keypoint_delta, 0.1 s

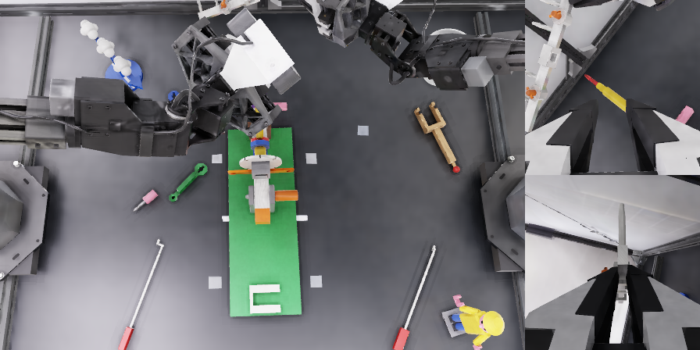R 41 588 459, -80 3 60, 21 95 22, 6. L -25 567 335, 37 55 75, 63 44 -64, 20. Camera 800, -1 96 29, 100 1 0

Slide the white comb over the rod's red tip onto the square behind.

R490529507507501510503492504 L500500500503502497497498503
